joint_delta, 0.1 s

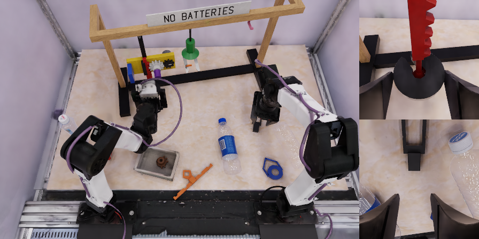R joints 10 96 71 -51 7 22, 317 -254 91, 24 -6 -97, -22 -98 1, 42. L joints -30 103 36 66 -32 -1, 431 159 135, 100 4 -3, 4 -100 1, 68. Camera -157 16 960, 49 4 -87, 1 -100 -4

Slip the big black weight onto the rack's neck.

R500500500500500500501 L501522487528501500497
